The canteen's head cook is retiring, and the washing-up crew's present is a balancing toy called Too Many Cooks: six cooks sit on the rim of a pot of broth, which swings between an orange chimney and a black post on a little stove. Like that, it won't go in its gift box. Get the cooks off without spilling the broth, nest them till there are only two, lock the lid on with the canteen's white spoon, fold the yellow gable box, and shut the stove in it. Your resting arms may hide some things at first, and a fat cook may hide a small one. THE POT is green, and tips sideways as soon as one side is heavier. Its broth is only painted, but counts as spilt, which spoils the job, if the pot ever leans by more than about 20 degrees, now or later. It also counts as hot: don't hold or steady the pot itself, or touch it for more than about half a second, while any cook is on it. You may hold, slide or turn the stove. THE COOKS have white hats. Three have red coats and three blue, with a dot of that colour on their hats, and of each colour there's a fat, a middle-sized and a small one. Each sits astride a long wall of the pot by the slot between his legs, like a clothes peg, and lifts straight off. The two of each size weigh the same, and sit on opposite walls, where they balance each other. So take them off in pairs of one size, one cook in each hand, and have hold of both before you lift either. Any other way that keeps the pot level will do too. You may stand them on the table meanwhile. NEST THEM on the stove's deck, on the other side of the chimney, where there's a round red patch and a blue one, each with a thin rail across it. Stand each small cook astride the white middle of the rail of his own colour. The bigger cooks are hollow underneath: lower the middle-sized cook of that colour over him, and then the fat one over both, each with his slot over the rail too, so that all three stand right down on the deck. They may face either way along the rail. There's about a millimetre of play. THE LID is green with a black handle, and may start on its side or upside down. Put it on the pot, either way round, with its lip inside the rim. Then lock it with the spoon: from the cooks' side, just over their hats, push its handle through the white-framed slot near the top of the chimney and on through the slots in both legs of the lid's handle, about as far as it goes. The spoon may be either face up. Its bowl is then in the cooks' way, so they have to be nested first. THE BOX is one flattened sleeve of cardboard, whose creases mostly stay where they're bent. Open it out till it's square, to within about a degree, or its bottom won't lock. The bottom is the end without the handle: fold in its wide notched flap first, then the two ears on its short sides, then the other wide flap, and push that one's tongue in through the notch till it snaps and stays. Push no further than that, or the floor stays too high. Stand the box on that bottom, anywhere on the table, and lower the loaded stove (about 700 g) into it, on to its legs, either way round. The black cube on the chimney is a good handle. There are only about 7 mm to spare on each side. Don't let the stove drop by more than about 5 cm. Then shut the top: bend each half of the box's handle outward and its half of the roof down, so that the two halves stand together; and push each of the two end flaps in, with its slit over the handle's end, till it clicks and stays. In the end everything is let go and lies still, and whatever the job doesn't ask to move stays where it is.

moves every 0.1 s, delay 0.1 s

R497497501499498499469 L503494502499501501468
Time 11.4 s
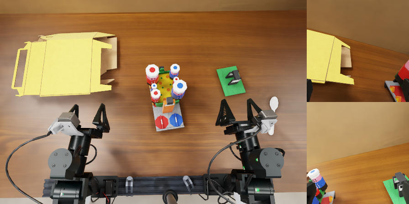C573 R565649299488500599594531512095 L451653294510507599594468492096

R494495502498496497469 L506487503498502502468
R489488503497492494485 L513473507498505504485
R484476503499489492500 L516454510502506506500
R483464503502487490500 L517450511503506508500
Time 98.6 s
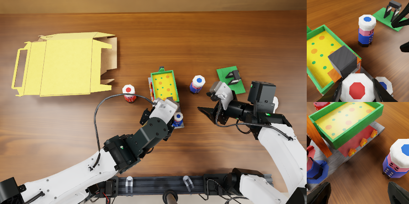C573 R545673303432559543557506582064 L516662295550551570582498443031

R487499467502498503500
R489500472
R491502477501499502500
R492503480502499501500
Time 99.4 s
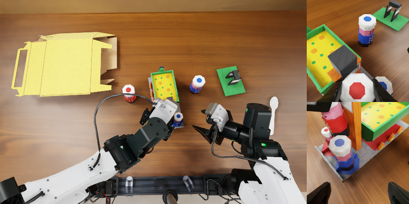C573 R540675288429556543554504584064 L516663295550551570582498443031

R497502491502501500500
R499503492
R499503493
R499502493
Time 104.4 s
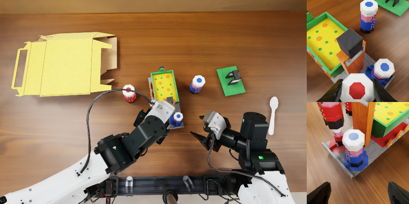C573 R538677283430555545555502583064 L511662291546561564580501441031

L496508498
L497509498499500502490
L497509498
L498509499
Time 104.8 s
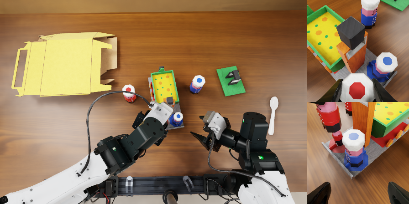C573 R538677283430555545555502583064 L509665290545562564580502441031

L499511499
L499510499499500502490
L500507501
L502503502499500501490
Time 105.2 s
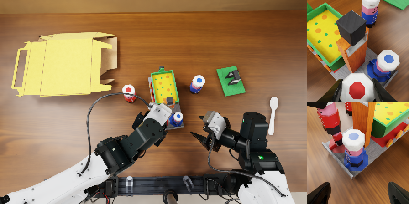C573 R538677283430555545555502583064 L509666290546562564581502441031

L504501503500500500490
L505498504501501499490
L504499503
L503502502
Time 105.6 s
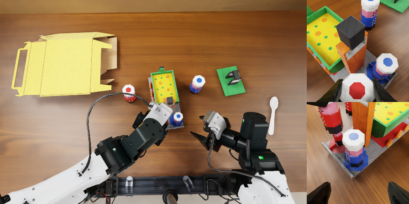C573 R538677283430555545555502583064 L510665290547560565581501441031

L502503501
L502503501
L502503501
L502503501
L502502501
L502500501
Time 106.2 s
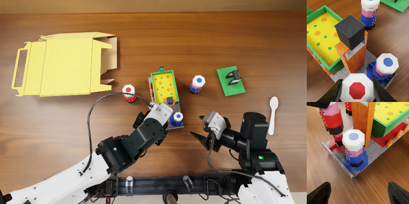C573 R538677283430555545555502583064 L510666290546561565581502441031

L502498501
L502497501
L502497501
L502497501
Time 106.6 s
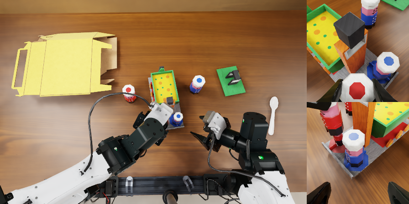C573 R538677283430555545555502583064 L510666290546561564580502441031

L502497501
L502497501
L501497501
L501499500
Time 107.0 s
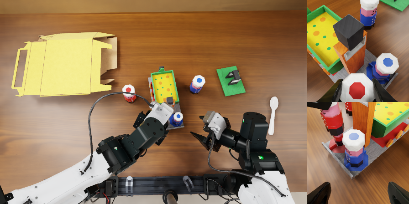C573 R538677283430555545555502583064 L510666291547561564580502440031

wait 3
R504493511503501499500 L500502500
R508486523506502499500 L500503500
R513483536506502498500 L500506499
R516483546505502497500 L500509499
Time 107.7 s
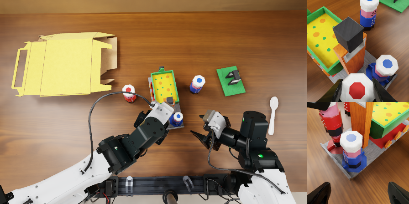C573 R539676287430555546556502583064 L511665291547560564580501440031

R514484541505501497500 L499511498
R515487541505501496500 L497515497
R516486544506501496500 L496517496498499502490
R518486548506502496500 L495520495498499503490
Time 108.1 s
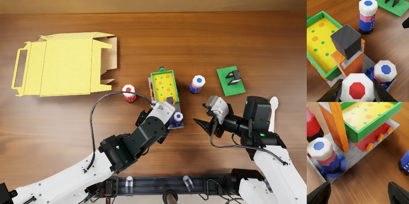C573 R543675298432557545557503582064 L512665292548558565580501440031

R518489549504502496500 L494523494498500503490
R518492548502502496500 L493523494498499503490
R516493541502502496500 L493521494498499503490
R515493536503502496500 L493519494498499504490
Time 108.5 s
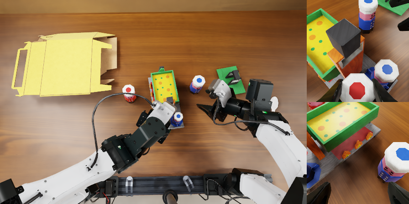C573 R545675310433559544557504582064 L513668292548558565580500440031

R514494532502502497500 L492520494497499504490
R514495531502502497500 L491521494497499504490
R514496528502502497500 L491522493497499504490
R513496524502502496500 L491523492497500504490
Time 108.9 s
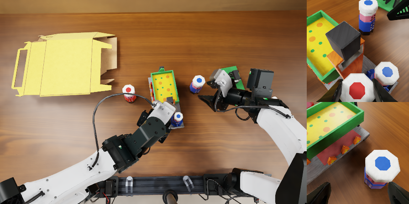C573 R547674316433560544557504582064 L513667293549557566580500441031

R513496522502502496500 L490523492496500505490
R512495519503502497500 L490523492496499505490
R511496515503502497500 L491526491496500505490
R511496512503502497500 L490529491496500506490
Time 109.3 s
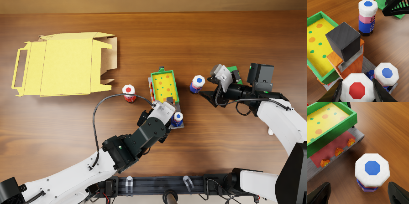C573 R547674320433561543557505582064 L513667293549556566580500441031

R510496512503502497500 L490531491496500506490
R510496512503502497500 L489534491495500506490
R510496512503502497500 L488534490495500507490
R508497510503502497500 L488534488494500508490
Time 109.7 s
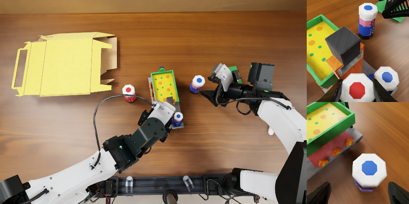C573 R548674321434561544558504582064 L514667294550554568581499441031

R505499506 L487534487493500508490
R503500503 L486534488493500508490
R502499502 L486534488493500508490
L487534487493500508490
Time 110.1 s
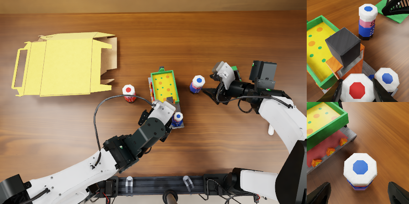C573 R550674322436561546559501581064 L514667294550553568581499441031

L487534487493501508490
L487534487493500508490
R493501488498500501500 L487534487493500508490
R487504475496499502500 L487534487493500509490
R483501462497499503500 L486534488493500508490
R480497452498500504500 L486534488493500508490
R480495454498499504500 L487534488493500508490
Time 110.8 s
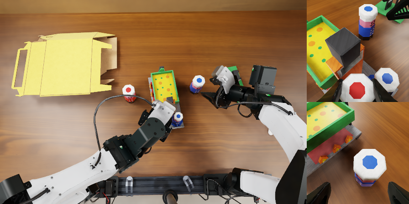C573 R548673317436561546559502581064 L514667294550553568581499441031

R480497455498500504500 L487534487493500508490
R480503452496500504500 L487534487493500508490
R482507455495500504500 L487534487493500508490
R483511456495500503500 L486534488493500508490
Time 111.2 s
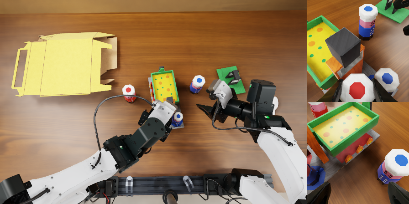C573 R543670303434558547558500581064 L514667294550553568581499441031

R484515456495501503500 L486534488493500508490
R486516461495501503500 L486534488493500509490
R489516466495502503500 L487534487493501509490
R490518469495502502500 L487534487493501508490
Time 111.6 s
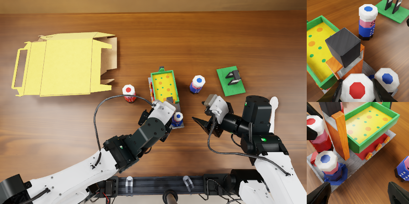C573 R539670294432556548558499582064 L514667294550553568581499441031

R491519470496501502500 L487534487493501508490
R494517479495501501500 L487534487493500508490
R495517481495502501500 L487534487493500509490
R495517482495501501500 L487534487493500509490
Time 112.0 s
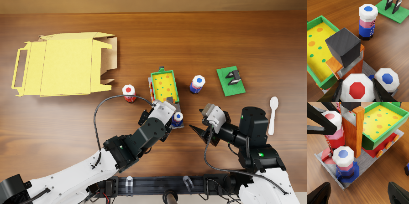C573 R537672288432554549558499581064 L514667294550553568581499441031

R495517481495501501500 L487534487493500508490
R496517482495501501500 L486534488493500508490
R496517483495501501500 L486534488493500508490
R496516484495501501500 L486534487493500508490
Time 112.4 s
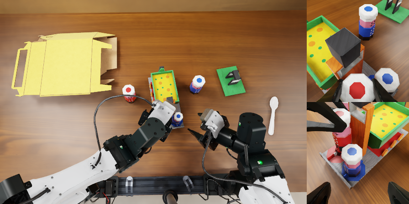C573 R536672285432553551558497581064 L514667294550553568581499441031

R496516484495501501500 L487534487493501508490
R497517486495501500500 L487534487493500508490
R498517489495501500500 L487534487493501509490
R499516492494501500500 L486534487493500509490
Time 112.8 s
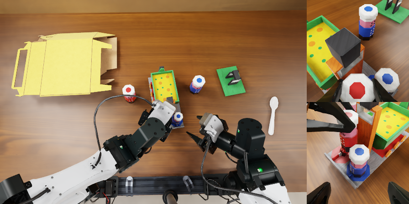C573 R535672282432551552559497581064 L514667294550553568581499441031

R500516492494501500500 L486534487493500508490
R499515492495501500500 L486534487493500508490
R499515492495500500500 L486534487493500508490
R500511494496500500500 L487534487493501508490
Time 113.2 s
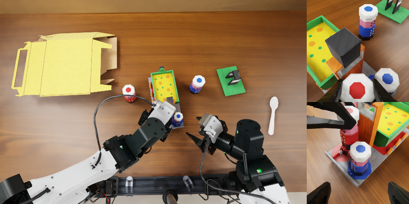C573 R534675281432553551559499581064 L514667294550553568581499441031

R500506497 L486533488493500508490
R500503498 L486533488493500509490
R500502499 L486533488493500509490
R499500499 L487532488494500508490
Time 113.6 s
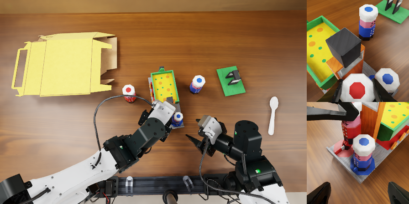C573 R535676281432554550559501580064 L514667294550553568581499441031

L487532489494500508490
L486533488493500508490
L486533488493500508490
L487533488493500508490
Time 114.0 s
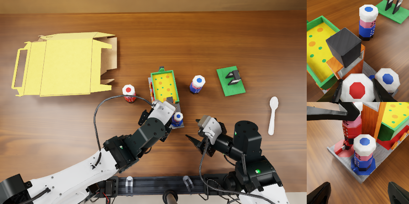C573 R534676280432554550559501581064 L514667294550553569581499441031

L488528489494500508490
L489523490494500507490
L492515492495500506490
L494507493496501504490
L495504494497500503490
L496501495497500502490
L496498496
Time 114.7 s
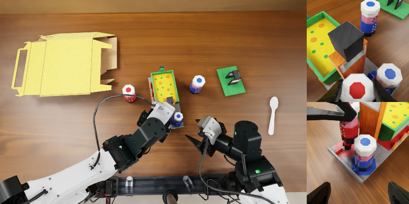C573 R534676280432554549559501581064 L512669293547558567581501442031

L499492497
L502483500501500497490
L503478501502500496490
L503476501503500496490
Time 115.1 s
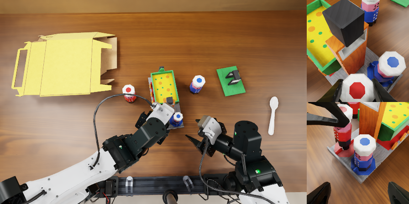C573 R534676280432554550559500581064 L511671292545562564581502441031

L503475502503500495490
L502478502503500496490
L501482501502500497490
L500485499
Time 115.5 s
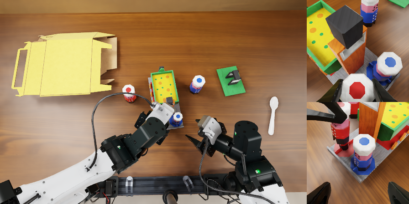C573 R534676280432554550559500581064 L511669291546562564580502440031

L499487499501500498490
L499488499
L501488500
L501488501502500498490
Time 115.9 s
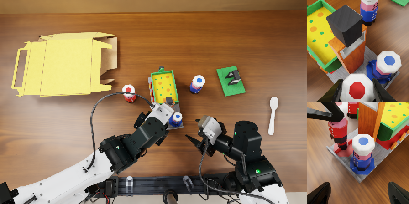C573 R534676280432554550559500581064 L510669291545563563580502440031

L501488501502500498490
L501488501502500498490
L501488501502499498490
L502489502502499497490
